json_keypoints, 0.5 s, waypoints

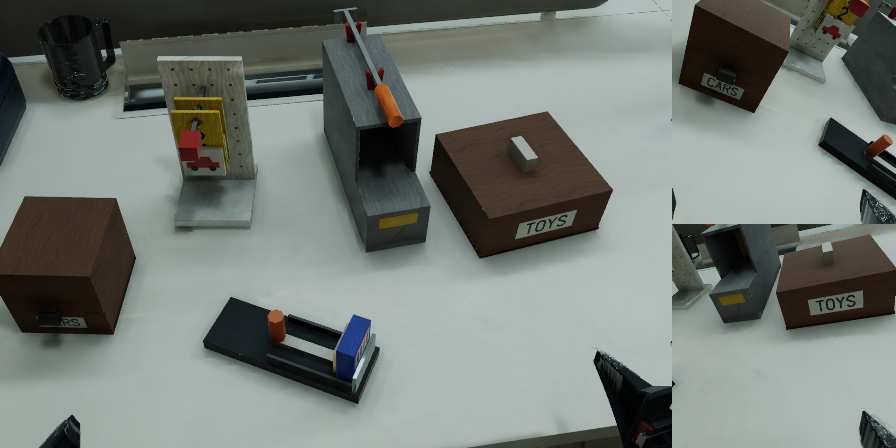R 231 -246 109, 93 30 -23, 23 -94 -26, 88. L 230 260 97, 93 -26 -26, -12 -88 45, 88. Camera -37 54 602, 67 -10 -73, -14 -99 0
{"right": {"points": [119.8, -281.2, 137.0, 218.4, -195.2, 123.1, 243.7, -296.2, 95.3]}, "left": {"points": [118.8, 290.5, 128.1, 224.1, 212.1, 121.0, 236.6, 307.4, 72.1]}}

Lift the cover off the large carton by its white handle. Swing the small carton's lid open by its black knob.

{"right": {"points": [178.7, -279.0, 155.2, 278.3, -214.9, 117.1, 291.8, -277.5, 103.3]}, "left": {"points": [161.5, 294.3, 133.5, 265.1, 235.2, 98.6, 273.0, 296.5, 78.6]}}
